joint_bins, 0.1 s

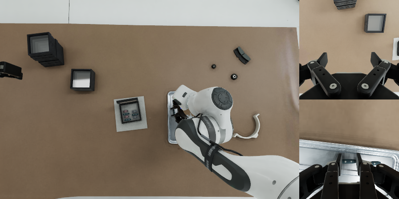R joints 1 17 24 -126 15 148 -84, 503 -127 15, -3 27 -96, 99 11 0, 28. L joints 1 0 -3 -97 -1 101 1, 581 421 315, 3 -1 -100, 0 -100 1, 88. Camera 427 7 886, 15 -3 -99, 0 -100 3

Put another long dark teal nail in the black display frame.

129 125 128 128 128 127 134 0 128 128 128 128 128 128 128 255
